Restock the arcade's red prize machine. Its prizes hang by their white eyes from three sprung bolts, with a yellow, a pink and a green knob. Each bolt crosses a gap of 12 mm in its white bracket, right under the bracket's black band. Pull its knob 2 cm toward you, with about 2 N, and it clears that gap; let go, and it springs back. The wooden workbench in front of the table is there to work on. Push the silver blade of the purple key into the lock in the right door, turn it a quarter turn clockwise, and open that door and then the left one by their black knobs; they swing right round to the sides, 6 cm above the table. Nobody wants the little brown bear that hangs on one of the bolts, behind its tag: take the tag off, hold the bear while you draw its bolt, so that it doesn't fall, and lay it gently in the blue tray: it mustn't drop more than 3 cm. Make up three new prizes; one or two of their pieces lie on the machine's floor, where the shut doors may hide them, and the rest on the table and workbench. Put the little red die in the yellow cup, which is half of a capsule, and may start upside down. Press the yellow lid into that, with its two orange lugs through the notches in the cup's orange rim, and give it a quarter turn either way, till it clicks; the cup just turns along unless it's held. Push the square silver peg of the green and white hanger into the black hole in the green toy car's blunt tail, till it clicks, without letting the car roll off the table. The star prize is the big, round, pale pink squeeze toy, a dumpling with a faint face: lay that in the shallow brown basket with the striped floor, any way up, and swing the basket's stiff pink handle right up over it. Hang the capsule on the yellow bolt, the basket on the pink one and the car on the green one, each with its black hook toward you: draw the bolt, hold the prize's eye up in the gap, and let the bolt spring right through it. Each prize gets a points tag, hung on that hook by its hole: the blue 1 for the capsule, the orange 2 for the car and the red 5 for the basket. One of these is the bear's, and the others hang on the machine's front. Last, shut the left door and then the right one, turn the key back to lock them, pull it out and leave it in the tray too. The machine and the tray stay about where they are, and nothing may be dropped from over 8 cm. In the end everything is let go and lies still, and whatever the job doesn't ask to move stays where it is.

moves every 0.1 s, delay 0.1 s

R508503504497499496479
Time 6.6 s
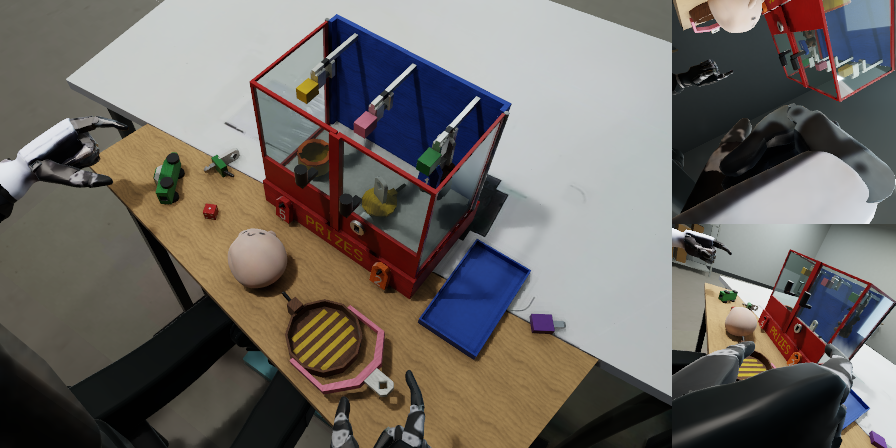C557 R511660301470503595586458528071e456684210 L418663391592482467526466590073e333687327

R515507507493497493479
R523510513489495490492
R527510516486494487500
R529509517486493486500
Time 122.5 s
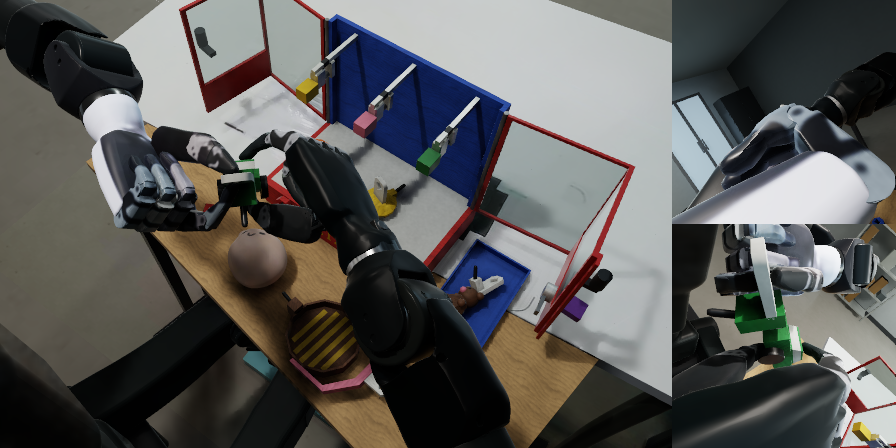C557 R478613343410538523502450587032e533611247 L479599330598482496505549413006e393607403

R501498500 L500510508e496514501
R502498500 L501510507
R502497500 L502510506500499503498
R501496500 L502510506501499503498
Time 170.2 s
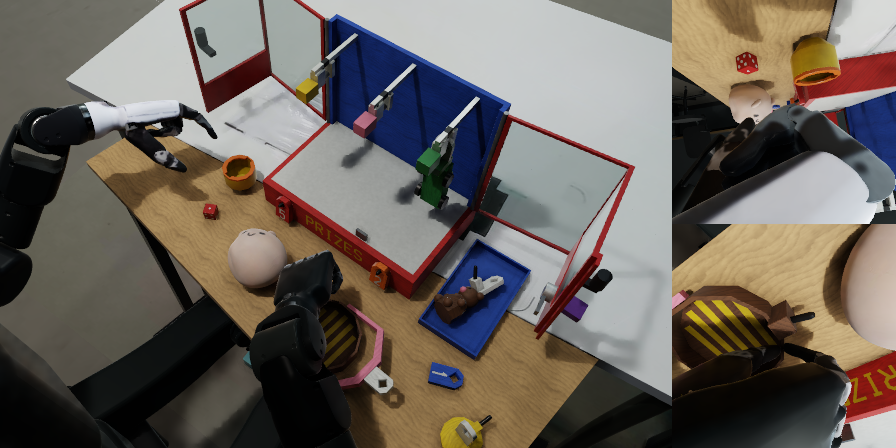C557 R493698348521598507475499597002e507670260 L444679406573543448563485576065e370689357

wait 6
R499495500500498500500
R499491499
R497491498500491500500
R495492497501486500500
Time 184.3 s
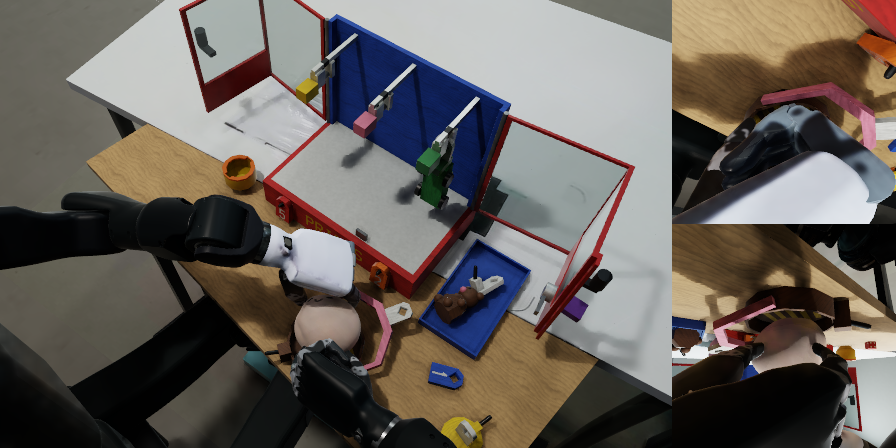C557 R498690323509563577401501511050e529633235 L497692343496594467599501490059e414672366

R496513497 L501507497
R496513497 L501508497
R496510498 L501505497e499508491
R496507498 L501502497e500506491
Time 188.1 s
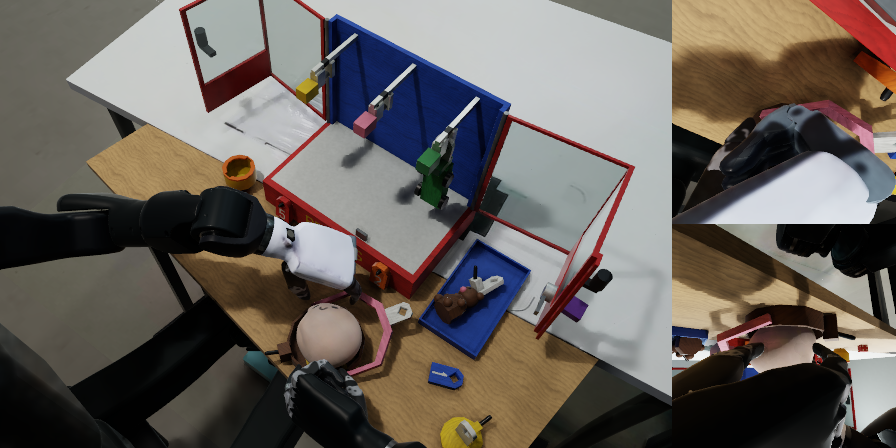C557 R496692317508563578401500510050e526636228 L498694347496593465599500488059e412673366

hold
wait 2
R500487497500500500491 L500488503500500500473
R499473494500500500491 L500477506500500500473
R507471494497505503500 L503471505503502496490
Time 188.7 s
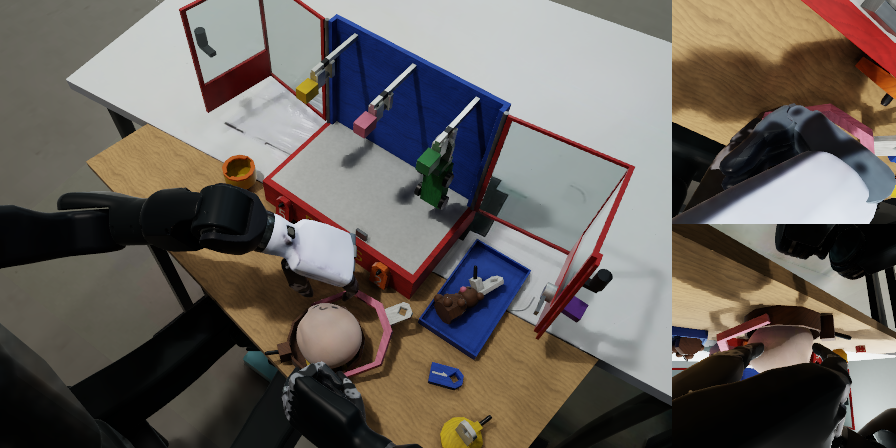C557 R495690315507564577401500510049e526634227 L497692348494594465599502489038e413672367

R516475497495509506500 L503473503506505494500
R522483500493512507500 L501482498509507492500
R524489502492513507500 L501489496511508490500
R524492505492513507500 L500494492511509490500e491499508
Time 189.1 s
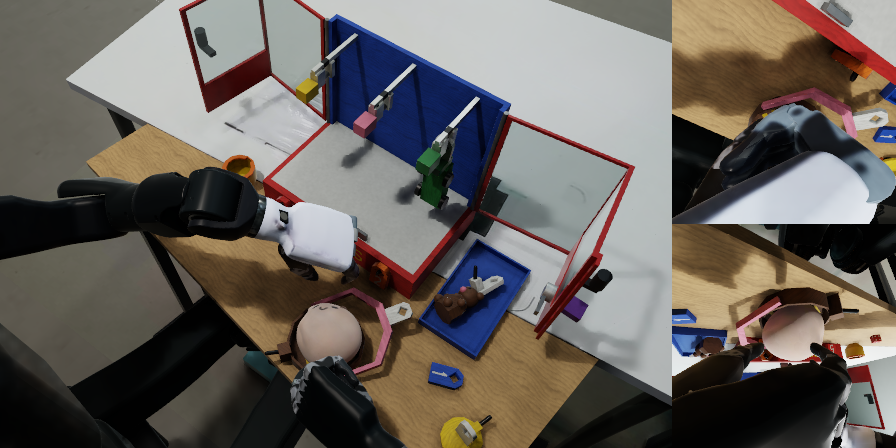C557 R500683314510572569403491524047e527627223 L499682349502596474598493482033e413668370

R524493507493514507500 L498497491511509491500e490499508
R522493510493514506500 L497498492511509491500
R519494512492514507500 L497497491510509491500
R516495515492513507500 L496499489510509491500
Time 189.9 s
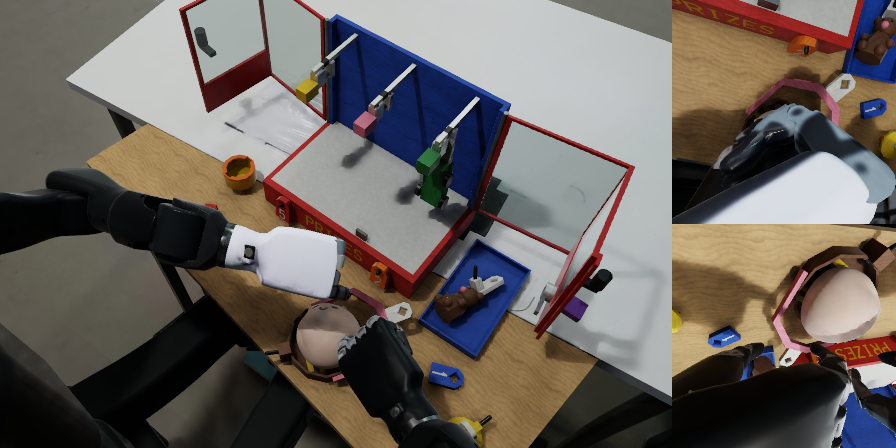C557 R514682320514590541425482564047e529623227 L499677342528596502585476454033e407669374

R508498521492513507500e506492524 L491501488510509493500
R507498521492512508500e506491526 L491500487510510493500
R508496523492511507500 L490500488510511493500
R509495524492512507500 L489502488511511493500
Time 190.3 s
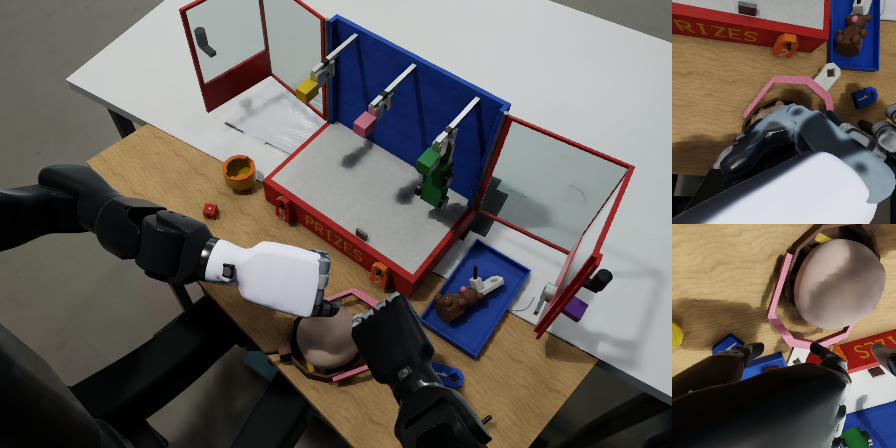C557 R517683326508596526441484579047e531621235 L497675338540591512575474440033e403669376

R508497523491512507500 L488503489511510494500
R508498522491511507500 L487504488510510495500e491491513
R507497522492511507500 L487504488510510495500e492489514
R505496516496507505500 L491503494507507497500
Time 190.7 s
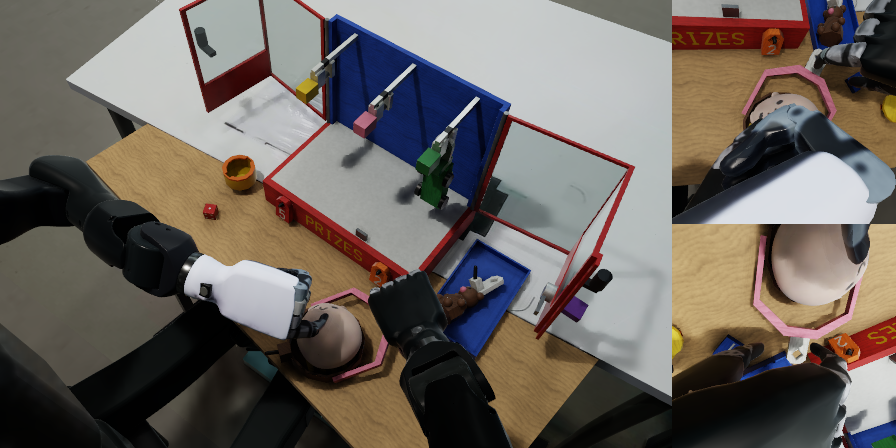C557 R521683332500599510457491590047e532620243 L492677333550584518564478426033e399668379

R504496514497504504500 L494500496506505497500
R505498512495505505500e501493518 L494499494506506497500
R505497513495505505500e501492519 L493501492505506497500
R505496512496503504500 L494501494505505497500
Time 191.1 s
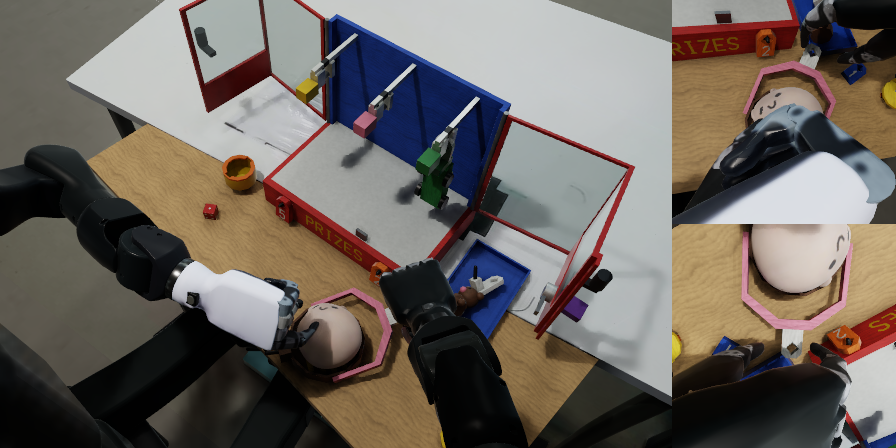C557 R523683336492600503466495594047e532619249 L490676332556580522557482420033e398666382

R505496512496503504500 L493502494504505498500e499492507
R505498510496503505500 L493502493504505499500e500490508
R504498510496502506500 L494500495505505498500
R503498508498501503500 L497499496503503498500
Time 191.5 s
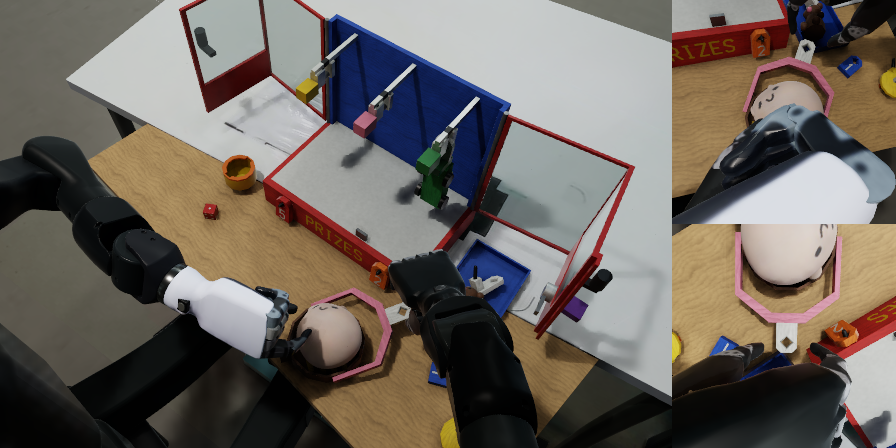C557 R524683339485599497470499595047e532618254 L488677330560576523551485415033e397664384

R502498506 L498500498
R500498503 L499500498
R500499502 L499500498
R500499502 L499500498
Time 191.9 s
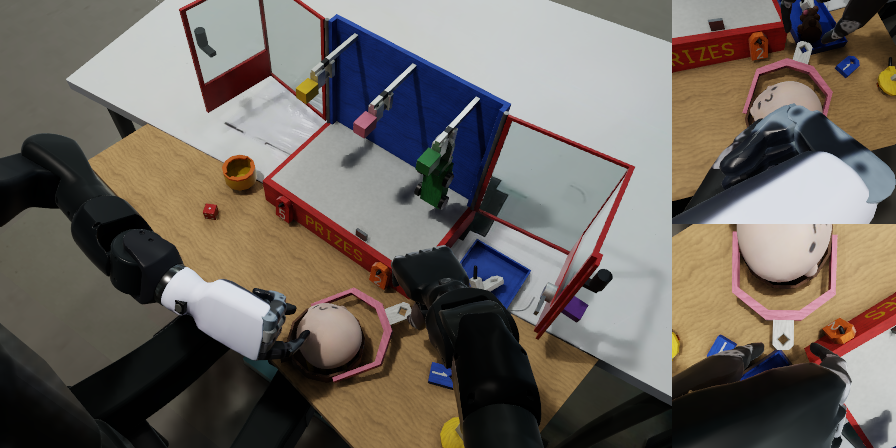C557 R525683340484599496470499595047e532618256 L488677329561575524550486414033e397664384

L499500498
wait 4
R499505500 L503506501
R498511499500501501500 L506511502500501500500
R497514499 L508516504
R498516498500502500500 L508516503500501501500
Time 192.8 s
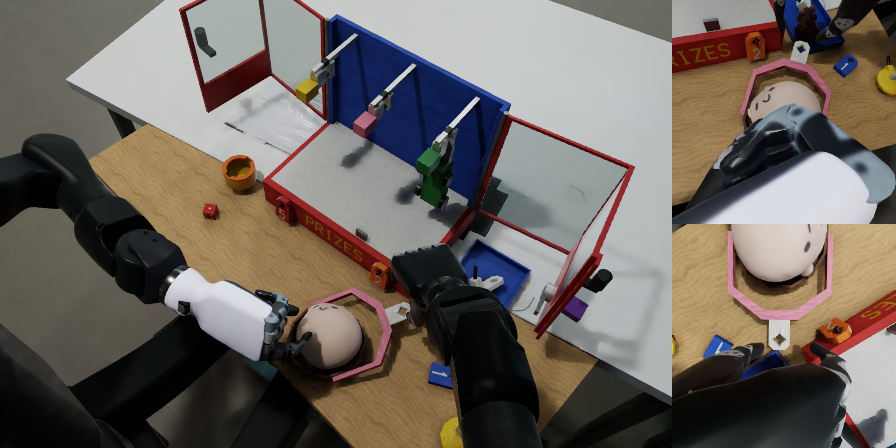C557 R525684341483599497470498595047e532619257 L489678330562575523548486414033e397664384

R499512498 L505511501
R498509498 L503510501
R498508499 L502510500
R498506499 L501510499
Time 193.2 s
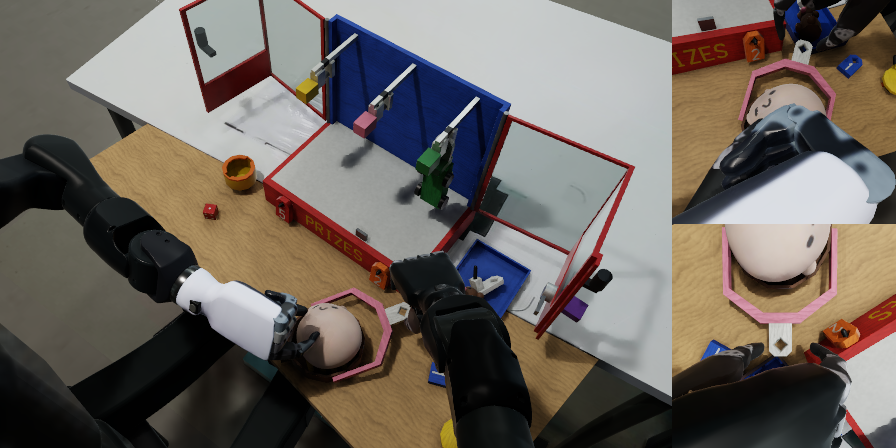C557 R524687341483599497472498596047e532621257 L491682331563575523547487413033e397664384

R498507499 L500509498
R499507499e500499503 L500509498
R499506499e500498503 L499508498
R500502499 L499510499
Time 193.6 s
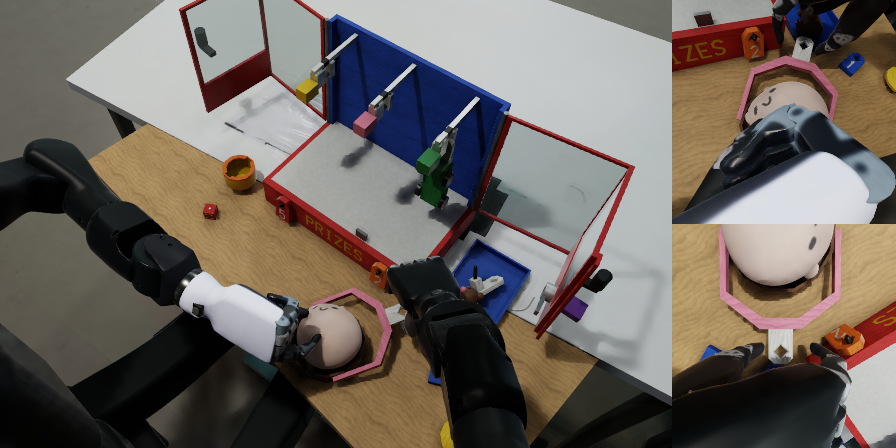C557 R524691340483598496472499596047e532622257 L491684331563574522547486413033e397665383

R501499501 L499511499
R500498502 L499511499
L498510500
L498509500
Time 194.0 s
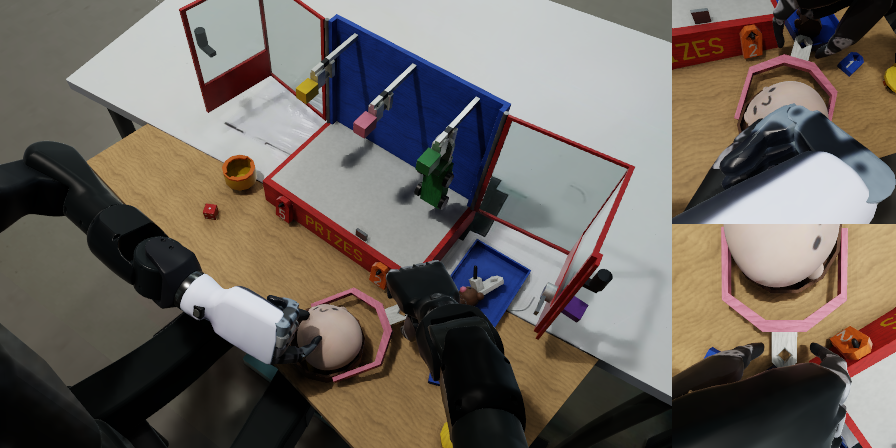C557 R524691339483598496472500596047e532622257 L492684331564574522547485413033e397666382

L498508500
L498508500
L498508500
L499508500
L499506501
L499506500
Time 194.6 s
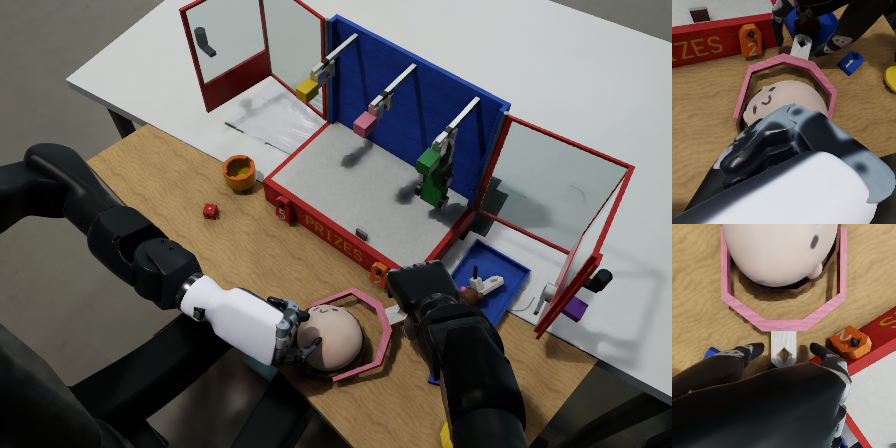C557 R524691340483598496472499596047e532622257 L492685330564574522547485413033e397666382

L498505501
L499504501
L499504500
L499504500
L499504501
L499503501
L499503500
L499504500
L499504501
L499504501
L499503501
R500501500500500500460 L499503500
R500500500500500500460 L499504501
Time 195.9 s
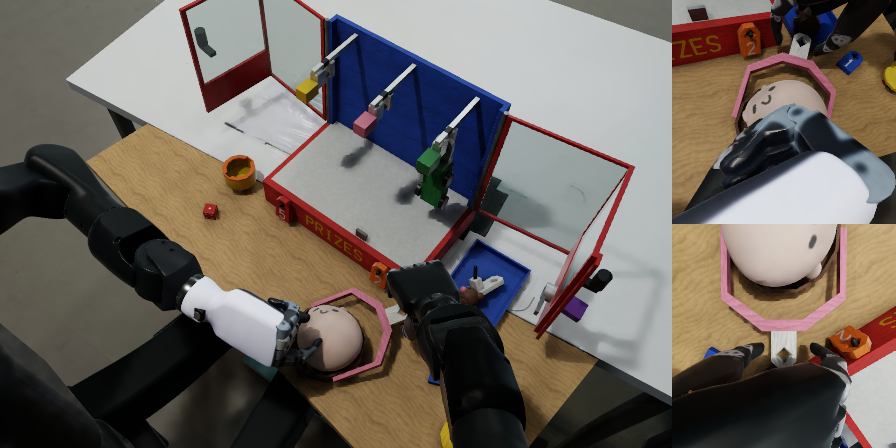C557 R524691340483598496472499596036e532622257 L492685330564574522547485413033e397667382

R500500500499500500480 L499504501
R500500500499500500480 L499503501
R500500500500500500480 L499503501
L499504501
L499504501
L499503501
L499504501
L499504501
L499503501
L499503501
L499504501
L499504501
L499503501
L499503501
L499504501
L499504501
R498494500 L499504501
R496489499 L499503501
R492479498 L499503501
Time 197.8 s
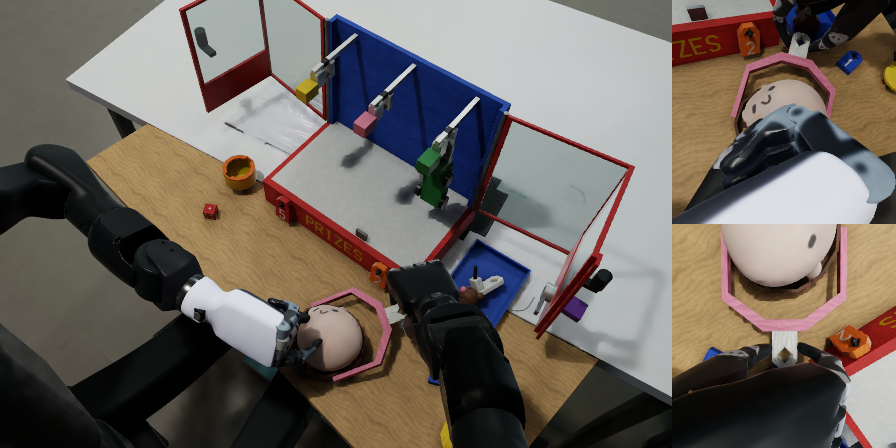C557 R524691339484599495473500596025e532621257 L492685330564574521547485413033e397667382

R487471499 L499504502
R482467499 L499504502
R479467498 L499503502
R475469497502498501490 L499503502
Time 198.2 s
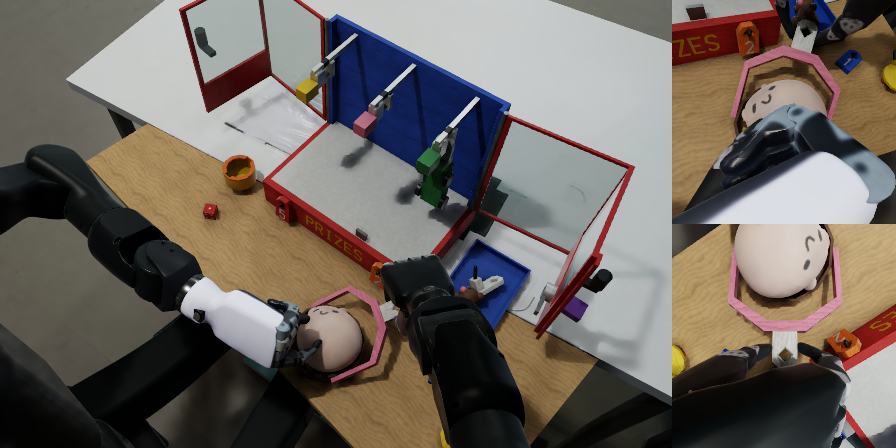C557 R520683338484599494474501597025e532616255 L492685330564574521546485413033e397667382

R473471496501497501490 L499503502
R471475494 L499503503
R470478494 L499503502
R470483493 L499503502
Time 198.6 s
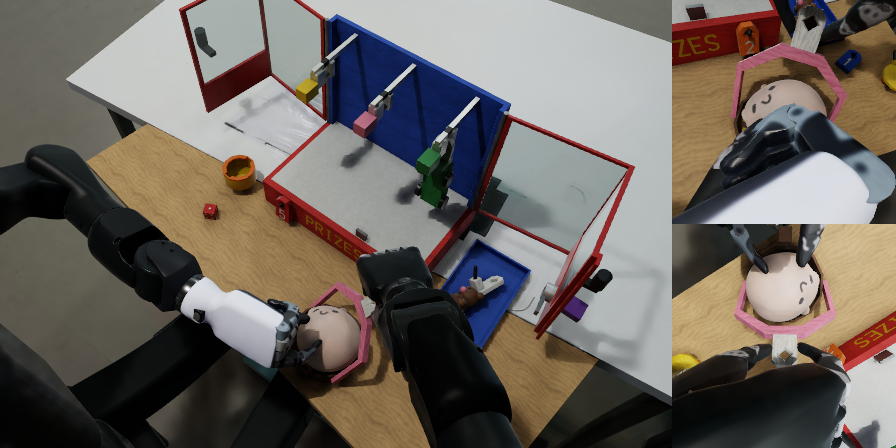C557 R511674336484599495474501596025e533611252 L492685330564574521546485413033e397667382

R474488494 L499503502
R478491495 L499503502
R486494497 L499503502
R488496498e500505499 L499503502
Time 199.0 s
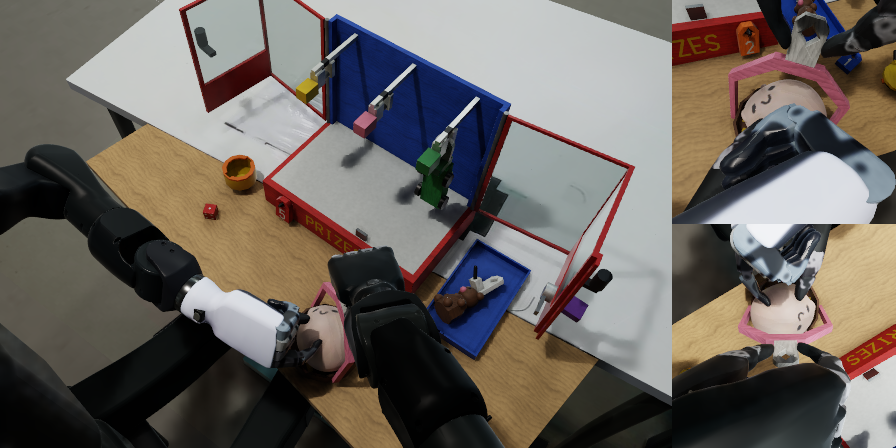C557 R503671333484598495473501596019e533609252 L492685330564574521547485413032e397667382

R489496498501500500490e500506499 L499503502
R489499498 L499503502
R492503496 L499503502
R500500500 L499503502
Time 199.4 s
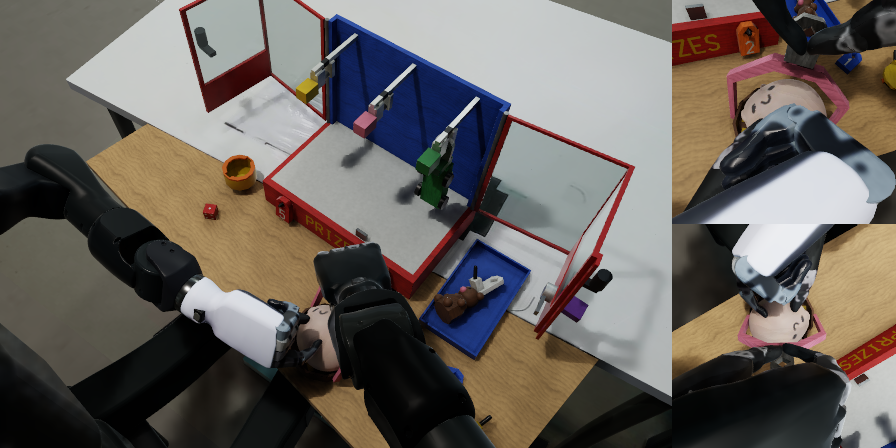C557 R499668333483599497473499596000e533610252 L492685330564574521547485413032e397667382

R500500500 L499503502
L499503502
L499503502
L499503502
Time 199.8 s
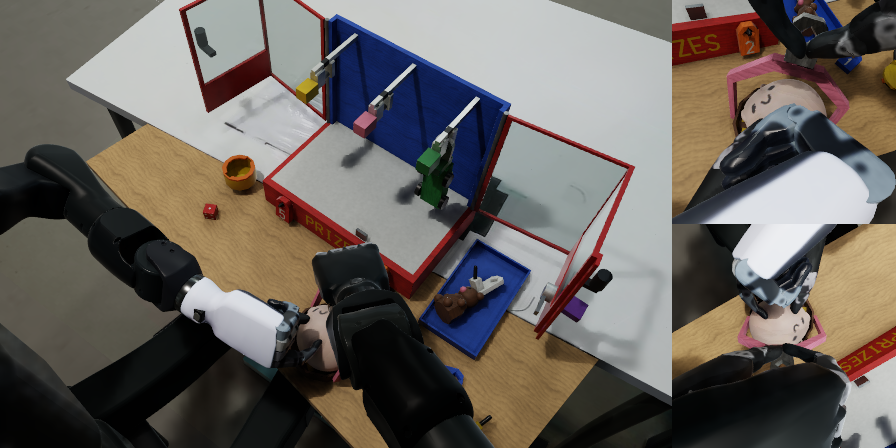C557 R499668333483599496472499596000e533610252 L492685330564574521547485413032e397667382

R502490501500500500540 L499503502
R505479502500500500540 L499503502
R516481508501500500526 L499503502
R525487512502501499509 L499503502
R525494511500502499505 L499503502
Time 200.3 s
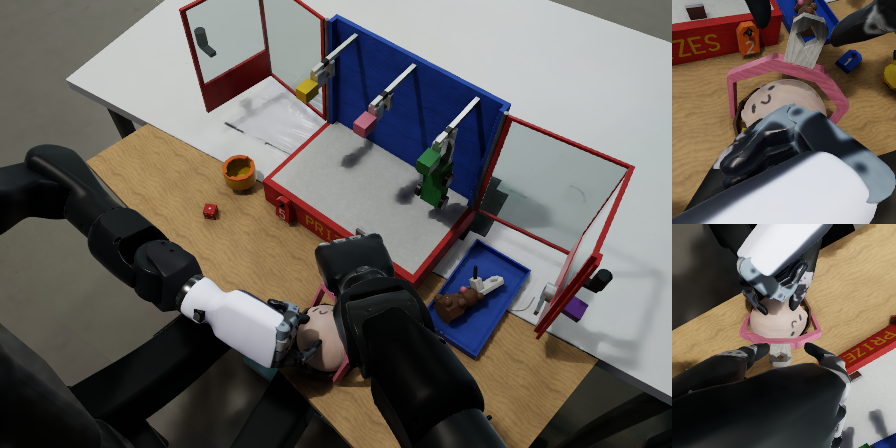C557 R501664335482598496471499596037e533607252 L492685330564574521547485413032e397667382

R518496508 L499503502
R514496507 L499503502
R511497506 L499503502
R509498505 L499503502
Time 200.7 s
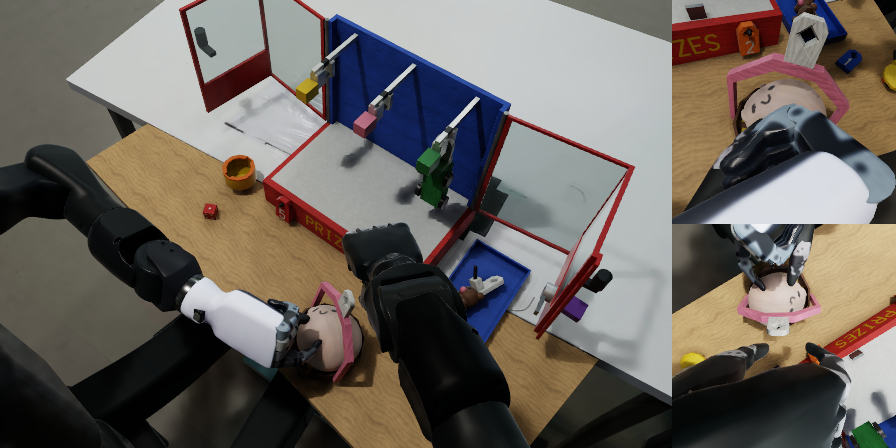C557 R508662337483598496473500596038e533606252 L492685330564574521547485413032e397667382

R508498504 L499503502
R507498504 L499503502
R507498504 L499503502
R507498504e500505501 L499503502
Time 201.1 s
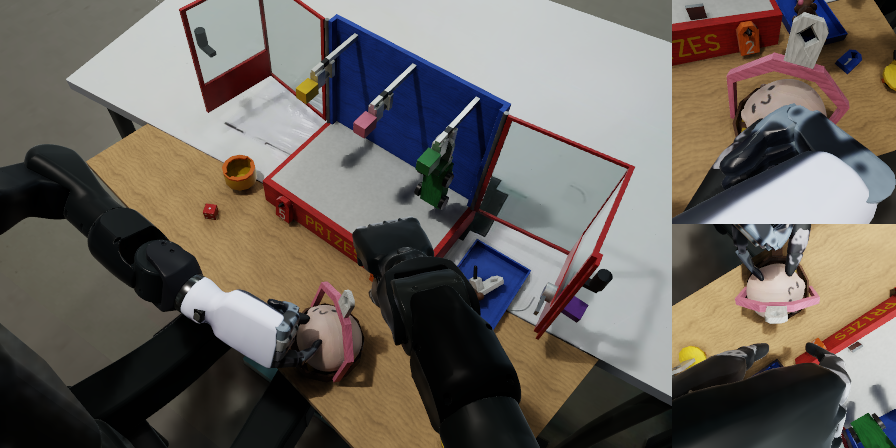C557 R511662339483598496473500596038e533606253 L492685330564574521547485413032e397667382

R505499503e500505500 L499503502
R503500502 L499503502
R501503499 L499503502
R501502499 L499503502
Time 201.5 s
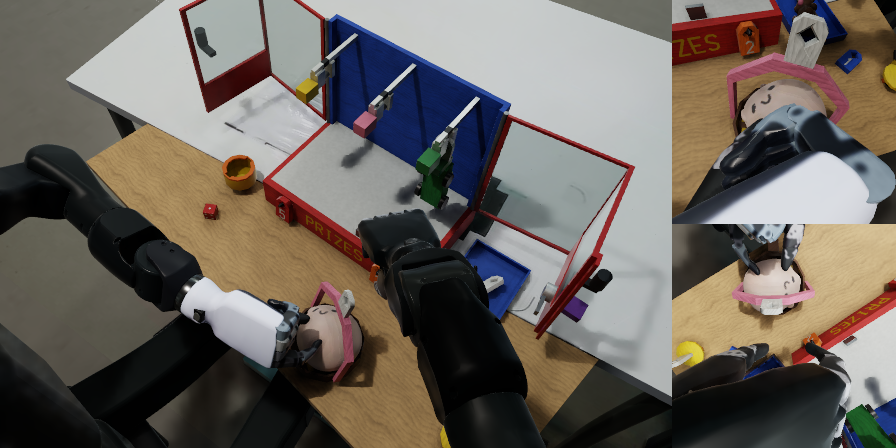C557 R513660340483598497473499596038e533607253 L492685330564574521547485413032e397667382

L499503502
L499503502
L499503502
L499503502
L499503502
L499503502
L499503502
L499503502
L499503502
L499503502
R492502493 L499503502
R484505486 L499503502
R486504488 L499503502
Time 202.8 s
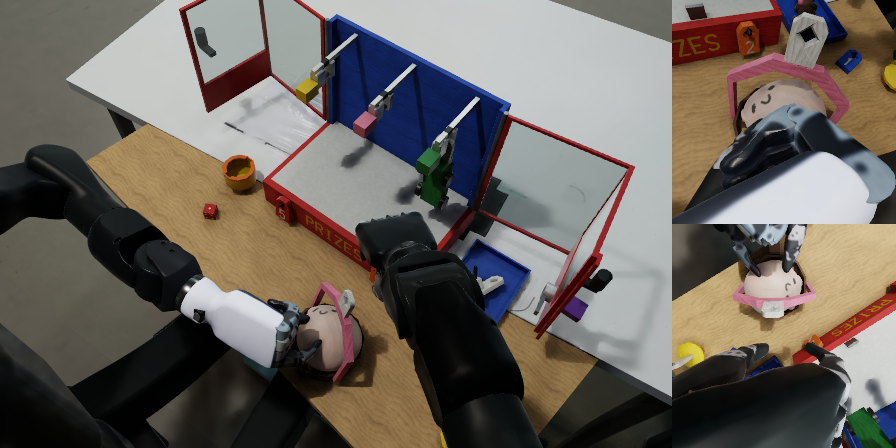C557 R511661339484599496472499596038e533607253 L492685330564574521547485413032e397667382

R490506490 L499503502
R490507492 L499503502
R489508491 L499503502
R493508495 L499503502
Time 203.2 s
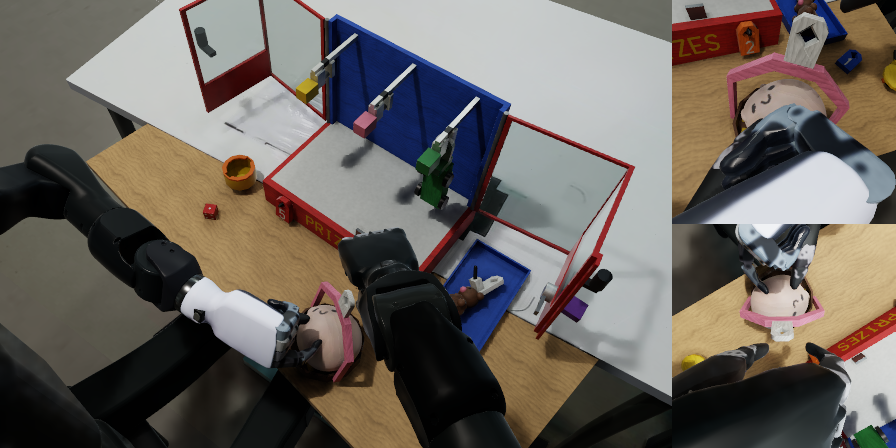C557 R506664335484599496472500596038e533608250 L492685330564574521547485413032e397667382

R497508498 L499503502
R498509499 L499503502
R498508500 L499503502
R498505500 L499503502
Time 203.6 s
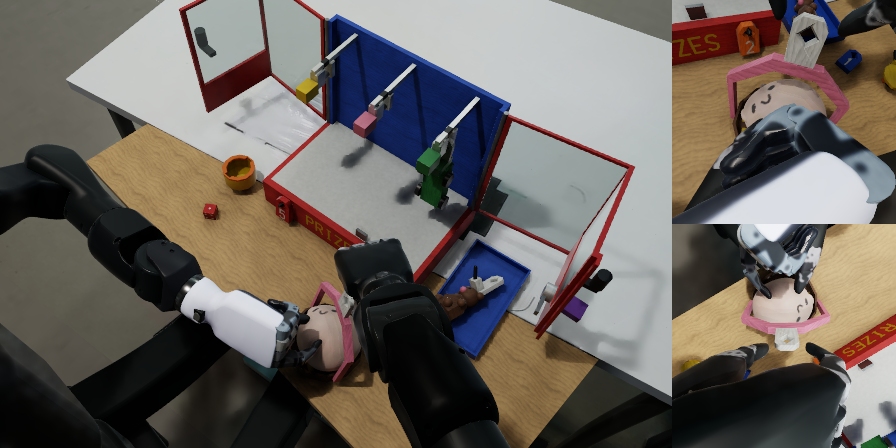C557 R506667334484599496473500596038e533610250 L492685330564574521547485413032e397667382

R498504501 L499503502
R498505501 L499503502
R498507501e500511498 L499503502
R498504501e500509498 L499503502
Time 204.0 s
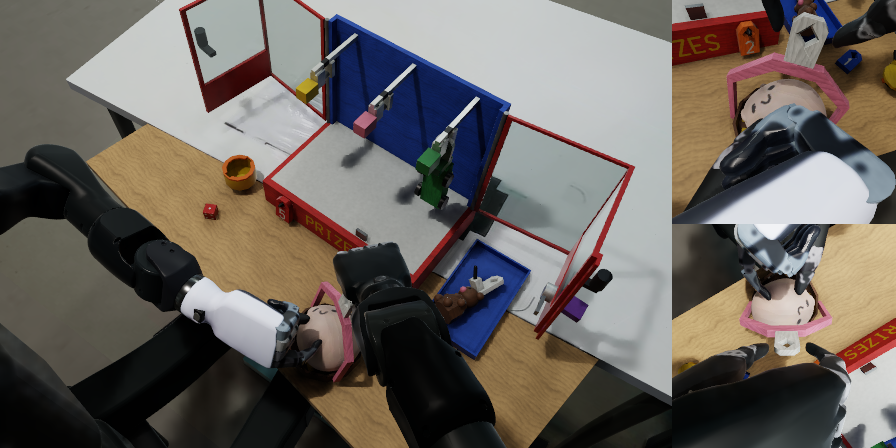C557 R505669334484599496472500596038e533611250 L492685330564574521547485413032e397667382

R498502500 L499503502
L499503502
L499503502
R499498501 L499503502
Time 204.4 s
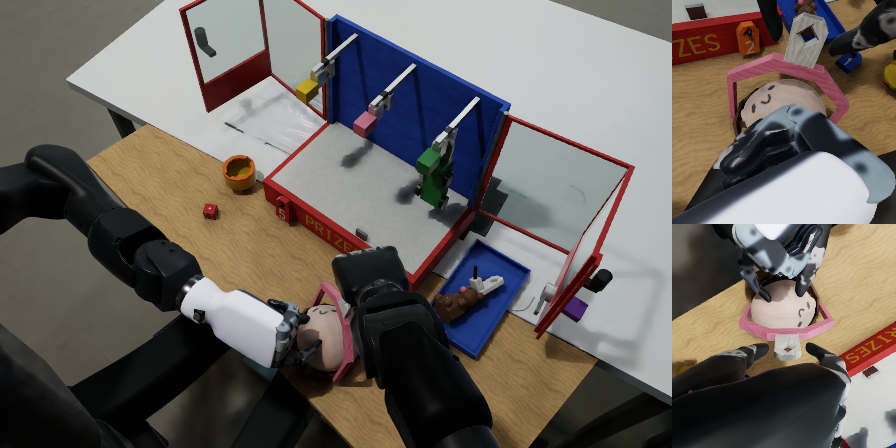C557 R505670334483599496472500596038e533614250 L492685330564574521547485413032e397667382

R499498501 L499503502
L499503502
L499503502
L499503502
L499503502
L499503502
L499503502
L499503502
R500500500501500500460 L499503502
R500500500501500500460 L499503502
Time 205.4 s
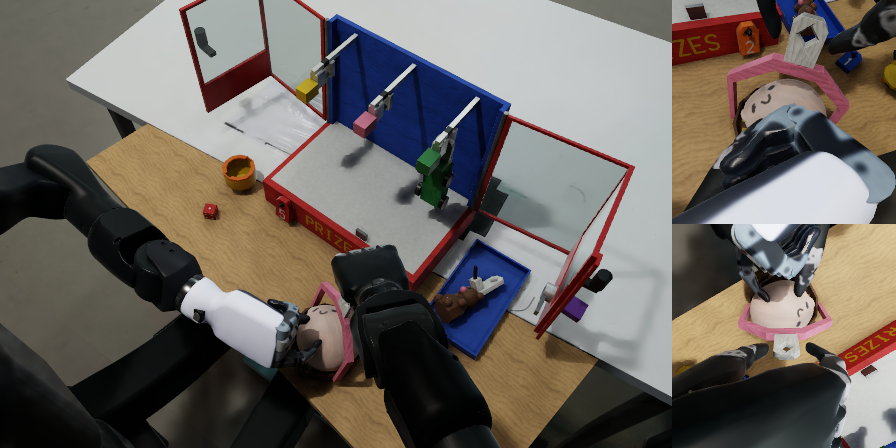C557 R505670334483599496473499596032e533614250 L492685330564574521547485413032e397667382

R500500500500500500480 L499503502
R500500500500500500479 L499503502
R500500500500500500479 L499503502
L499503502
L499503502
L499503502
L499503502
L499503502
L499503502
L499503502
L499503502
L499503502
L499503502
L499503502
L499503502
L499503502
R495499498 L499503502
R489498497 L499503502
R490498497 L499503502
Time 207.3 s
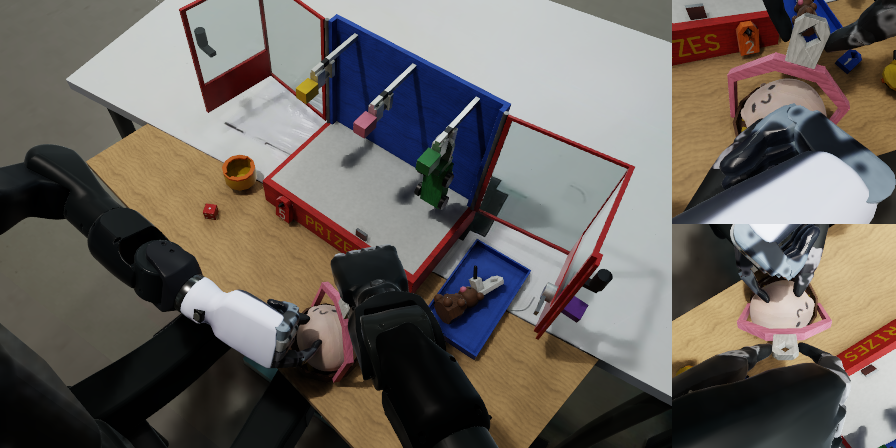C557 R504670334484599497474499597025e533614249 L492685330564574521547485413032e397667382

R487498496 L499503502
R485498495 L499503502
R484499495500497501490 L500503503
R487499496500497501490 L500503503
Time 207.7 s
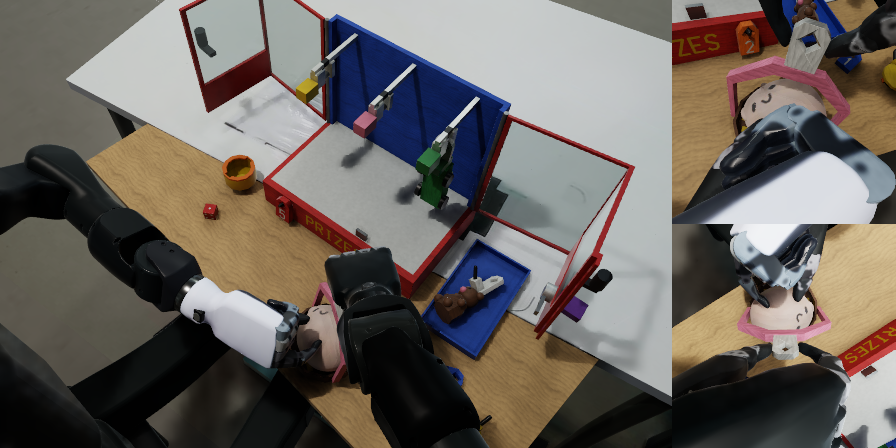C557 R502670333485599498475498597025e533614249 L492685329564574521546485413032e397667382

R487500496499498502490 L499503503
R487500496e500508500 L499503503
R485500495e500509500 L500503502
R485500496 L500503503
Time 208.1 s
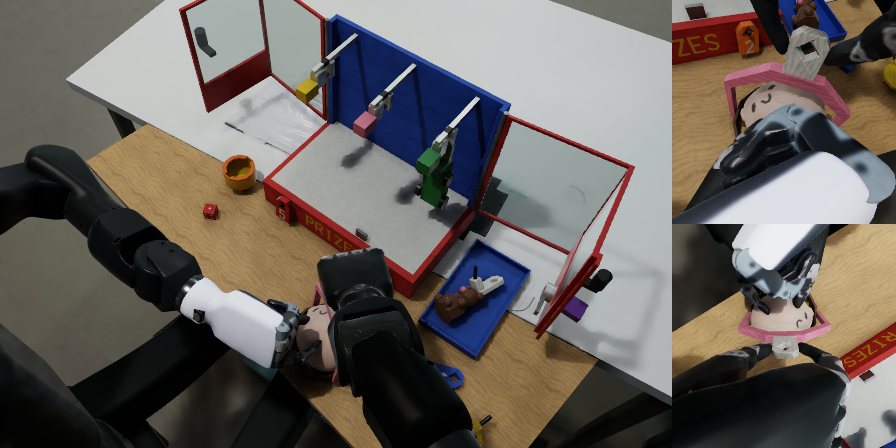C557 R500669332485599498475498597025e533615249 L492685329564574521546485413032e397667382

R487500497499497501490 L499503503
R490500497499497501490 L499503503
R492500498499497501490 L500503503
R493500498 L500503503
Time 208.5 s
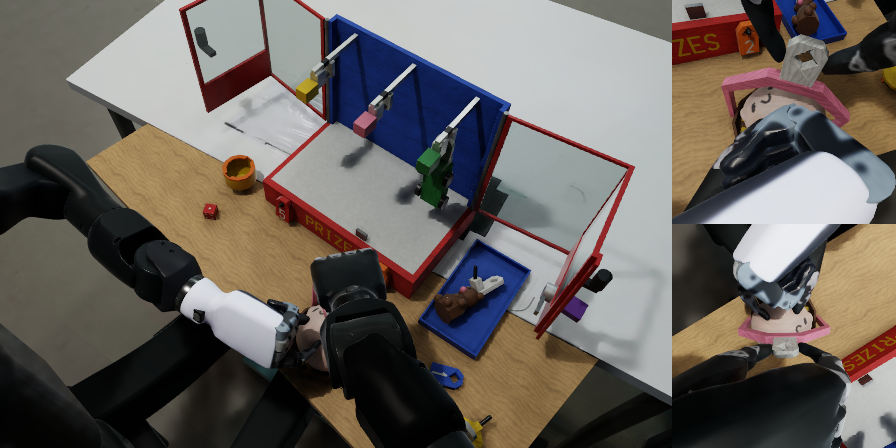C557 R498669332485599498475498597025e533616250 L492685329564574521546485413032e397667382

R493500497 L500503503
R493501497 L500503503
R494501498 L500503503
R496501498 L499503503
R497500498 L499503503
R498500499 L500503503
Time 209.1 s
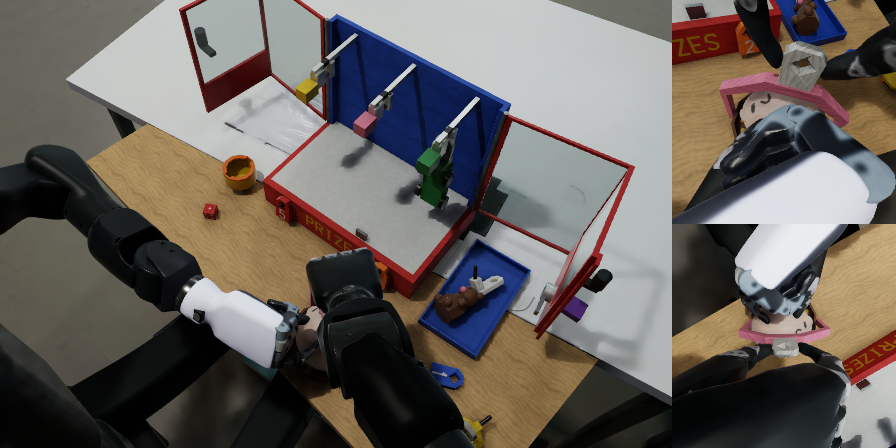C557 R497669332484599497473498596025e533616250 L492685329564574521546485413032e397667382

L500503503
L500503503
L500503503
L499503503
L499503503
R501500500500501500523 L500503503
R501500500500501500523 L500502503
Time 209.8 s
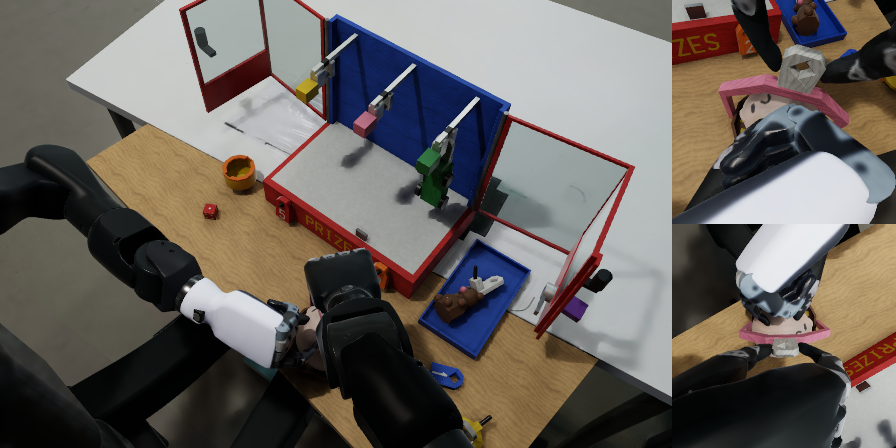C557 R497669332484599497472499596026e533616250 L492685329564574521546485413032e397667382

R501500500500500500513 L499503503
R506500503501501499505 L499503503
R506500503 L500502503
R504500502 L500502503
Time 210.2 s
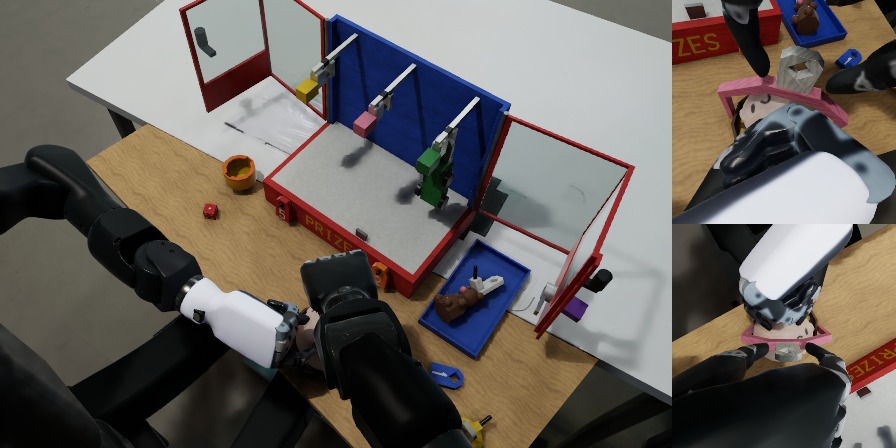C557 R495669331483598496471499596038e533616250 L492685329564574521546485413032e397667382

R503499501 L500502503
R502499501 L500502503
L500503503
L500502503
L500502503
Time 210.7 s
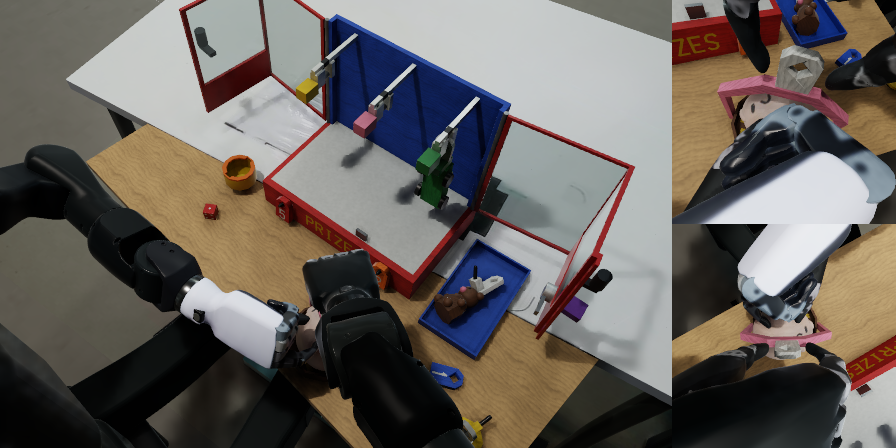C557 R496669331483599496472499596038e533615250 L492685329564574521546485413032e397667382

L499503503
L499503502
L500502503
L500502503
L500502503
L500502503
L500502503
L500502503
L500502503
R501492500 L498495502
R502484501 L497487502
R505475501 L492481500
R506469502 L489475499
R517469502 L486471497496500498500
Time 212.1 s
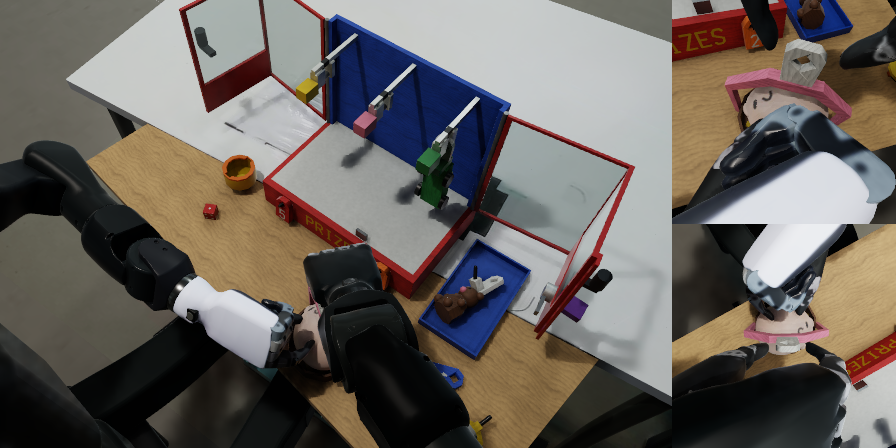C557 R497664331482598495472499596038e533613249 L488685329560577523548488413032e396666383

R526470501 L485469496491500498500
R535476500e499490486 L491472498486499499500
R538479499e499493487 L498477503482498501500
R524489499 L502481503488498499500
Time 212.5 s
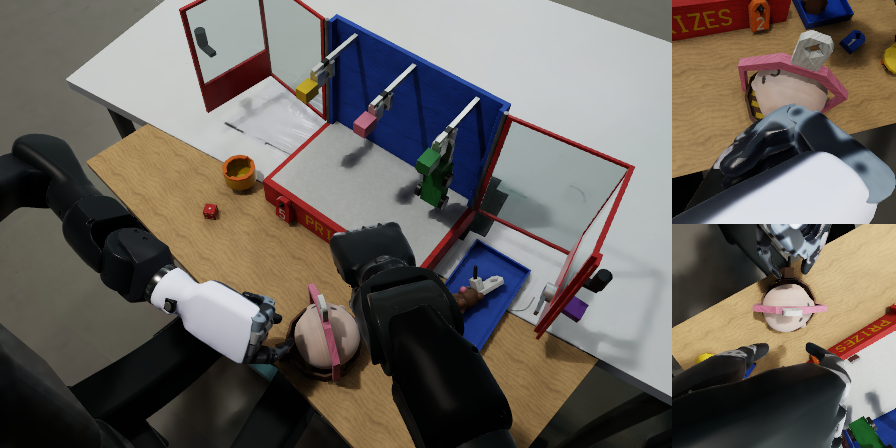C557 R506653332483599496470499596038e533607246 L482680328554583513550480416032e393664385

R524491498 L504482505489498499500
R527488497 L504483505483498501500
R529488498 L506481509481496501500
R525489498 L505483510482495502500
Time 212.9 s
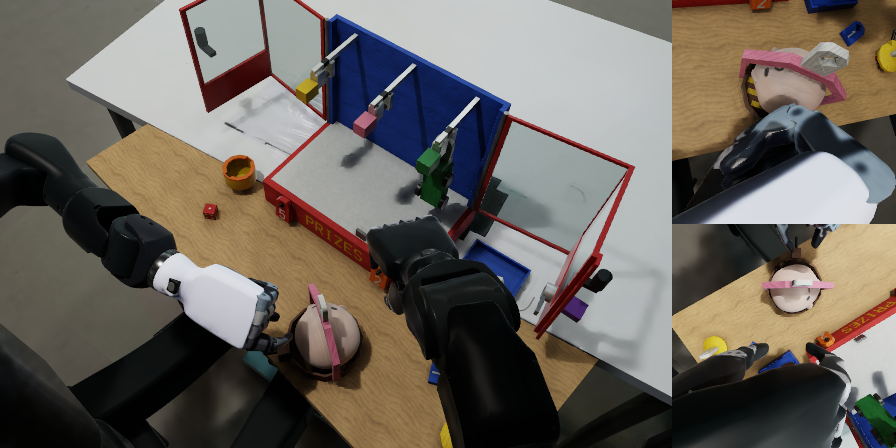C557 R516650331483598496471499596038e532605243 L482679329548588497554468422032e390664386

R512494498 L505483509482496502500
R504496499 L506483509482496502500
R499498499 L507484511482495502500
R499499499 L507484511482495502500
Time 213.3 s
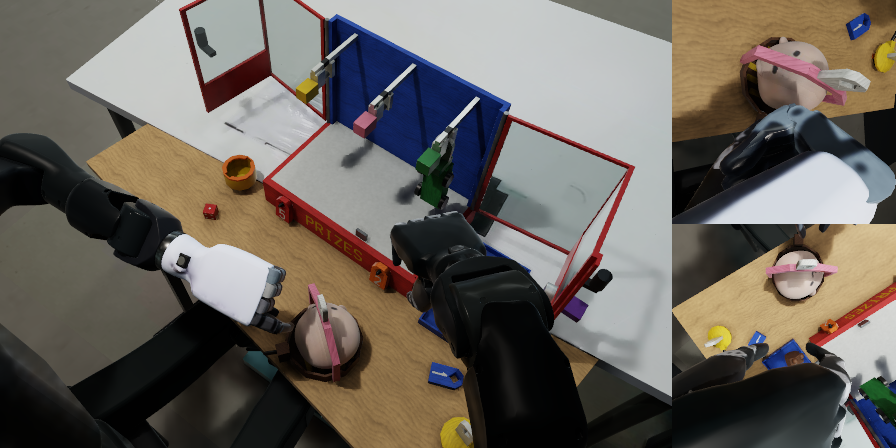C557 R521648331483599496472499596038e532604243 L482678332538589476562456435032e388665386

L507484512482496502500
L507484512482496502500
L507485512482495502500e497504497
L507486511482495503500e497505496
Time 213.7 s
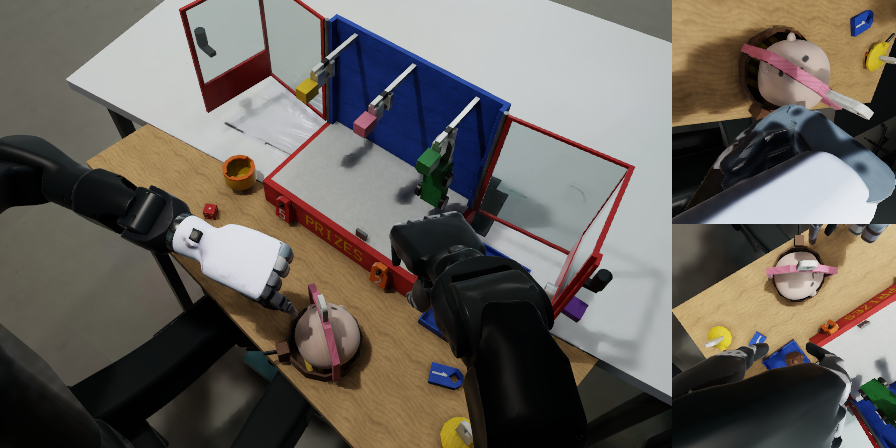C557 R521648331483598496472499596038e532604242 L483677335531583454570447451032e386665386

L507487511482496503500
L507487511482496503500
L508486511482495503500
L509486511483495503500
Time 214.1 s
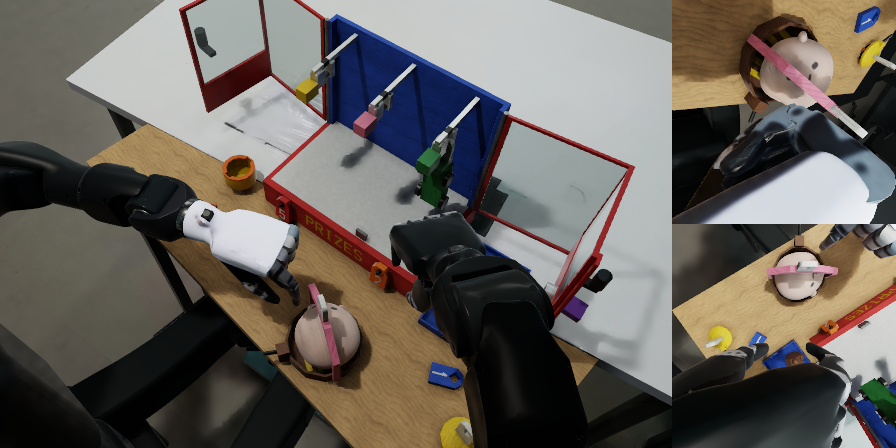C557 R521648331483598496472499596039e532604242 L483677339525572435578445469032e385667385

L509487510483496503500
L509488510483496503500
L509489510483495503500
L509489510483495504500
